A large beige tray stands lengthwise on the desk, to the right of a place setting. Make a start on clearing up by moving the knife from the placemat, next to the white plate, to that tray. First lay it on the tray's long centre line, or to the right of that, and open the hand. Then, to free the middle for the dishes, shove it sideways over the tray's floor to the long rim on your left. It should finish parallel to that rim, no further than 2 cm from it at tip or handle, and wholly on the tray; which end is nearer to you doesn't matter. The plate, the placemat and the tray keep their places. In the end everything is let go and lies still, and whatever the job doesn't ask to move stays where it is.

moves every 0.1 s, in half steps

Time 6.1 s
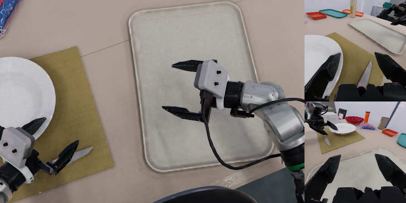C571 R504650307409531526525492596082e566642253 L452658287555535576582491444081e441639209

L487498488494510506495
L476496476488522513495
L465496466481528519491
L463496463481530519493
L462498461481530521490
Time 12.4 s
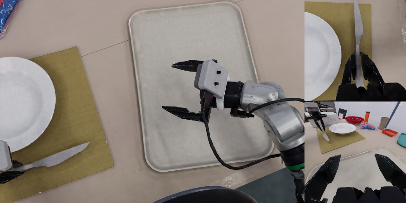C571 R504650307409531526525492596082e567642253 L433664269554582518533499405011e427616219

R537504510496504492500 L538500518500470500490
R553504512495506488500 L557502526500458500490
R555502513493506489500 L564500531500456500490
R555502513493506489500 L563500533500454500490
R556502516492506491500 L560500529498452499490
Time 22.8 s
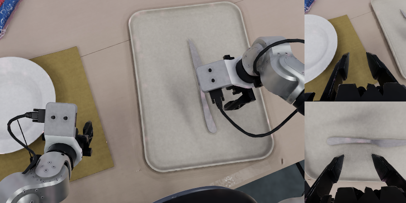C571 R530669309474596496480498598066e569617273 L459660291506569572600501491040e433630223

R485532493
R478520491
R468514488
R457506489
R451502491501502498500
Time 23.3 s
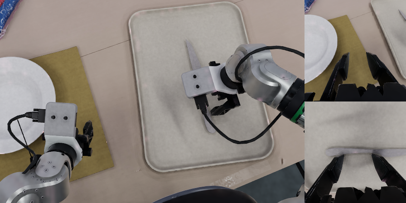C571 R523672307474597496480499598066e565621275 L459660292506569572600501491040e433630223

R450502493
R451502491
R451504491498504499500
R451504491
R449506490
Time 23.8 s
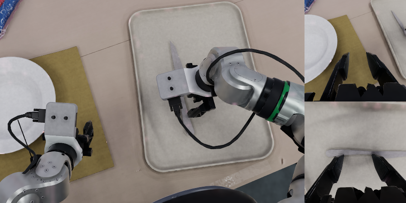C571 R511671306474596497482498598066e558623278 L459660292506569572600501491040e433630224

R451506491499502497500
R451508491
R455508490499504497500
R471508491
R477508493
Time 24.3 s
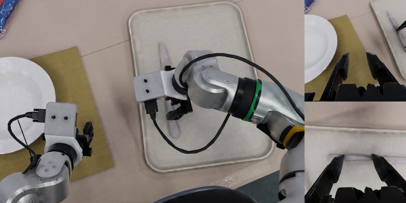C571 R501671305474596498484498599066e549624281 L459660292506569572600501491040e433630224

R479508493
R475506494
R480502498
R484500499
R484500499
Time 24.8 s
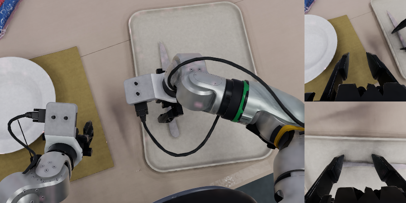C571 R497672304475597497484499599066e545625281 L459660292506569572600501491040e433630224

R482500498
R482502498
R484502499
R490500499
R496500501
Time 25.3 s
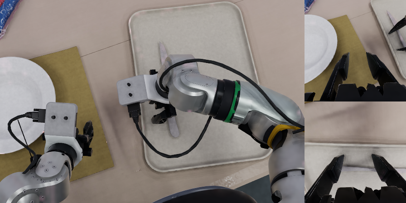C571 R494672303475597497485499599066e543625282 L459660292506569572600501491040e433630224

hold
hold
R512484502
R526468504
R551472506500500500500
R562484503
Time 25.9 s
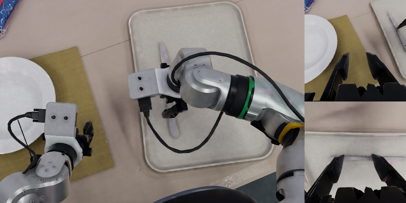C571 R502668306476597500486497599066e548623282 L459660292506569572600501491040e433630224

R554494500497500503500
R551500497
R551500497497500503500
R533512496
R502524492
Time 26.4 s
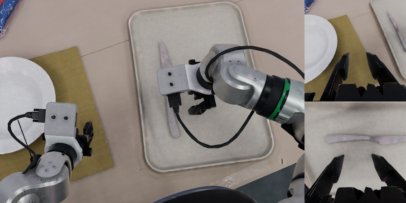C571 R513669307476597499487497599066e558622279 L459660292506569572600501491040e433630224

R480528490497496503500
R481526494
R471518491
R465512491
R458504493
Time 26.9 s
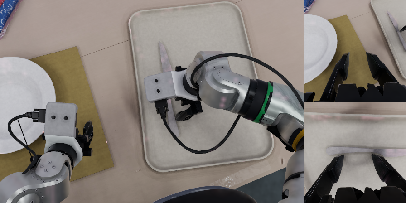C571 R506672305475597497486499599066e553624280 L459660292506569572600501491040e433630224

R458504495
R471502497
R475502498
R476502497
R471502497500498500500
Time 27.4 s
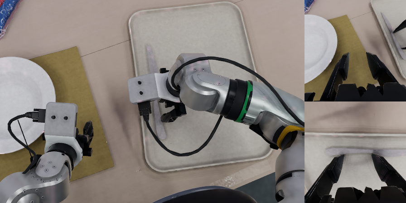C571 R499672304475597497486499599066e547625281 L459660292506569572600501491040e433630224

R482502498
R484502499
R482502496
R480502496
R482502496
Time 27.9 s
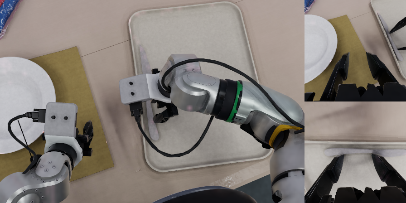C571 R495672304475597498486499599066e543625282 L459660292506569572600501491040e433630224

R484502497
R490502497
R493502496
R497502497
R497502497
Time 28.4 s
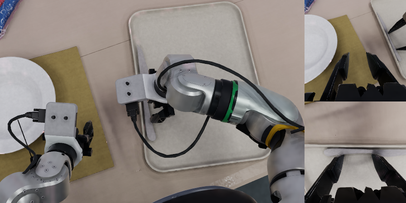C571 R494672304475597498486499599066e542625282 L459660292506569572600501491040e433630224

R497502497
R497502497
R497502497
hold
hold
hold
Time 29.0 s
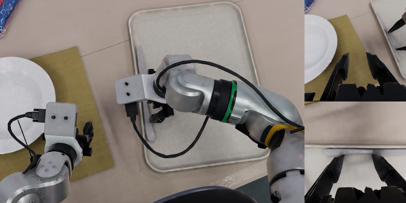C571 R493672304475597498486498599066e542625282 L459660292506569572600501491040e433630224

hold
R511496499
R520490502
R542468505
R559450506
R577424510
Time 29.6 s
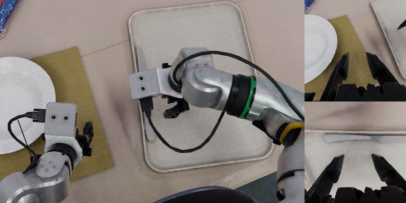C571 R502667306477597498486498599066e548622282 L459660292506569572600501491040e433630224

R581406511
R550430507
R515464500
R495488496
R497490501
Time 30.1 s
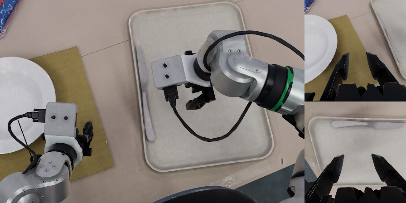C571 R511658306476597497485499599066e557615281 L459660292506569572600501491040e433630224

R497490503
R499492504
R499494504
R501496503
hold
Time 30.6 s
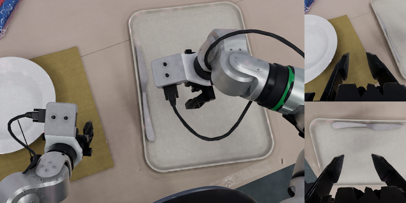C571 R510657307475597498485499599066e557615281 L459660292506569572600501491040e433630224

hold
hold
hold
hold
hold
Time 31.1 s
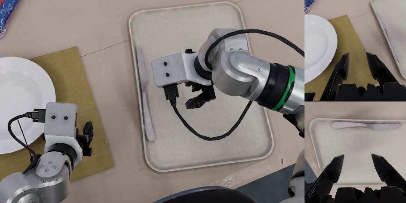C571 R510657307475597498485498599066e557615281 L459660292506569572600501491040e433630224

hold
hold
hold
hold
hold
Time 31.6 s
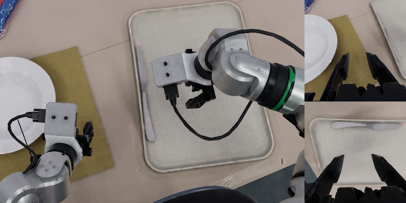C571 R510657307475597498485498599066e557615281 L459660292506569572600501491040e433630224

hold
hold
hold
hold
hold
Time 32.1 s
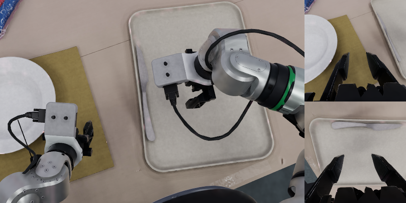C571 R510657307475597498485498599066e557615281 L459660292506569572600501491040e433630224

done
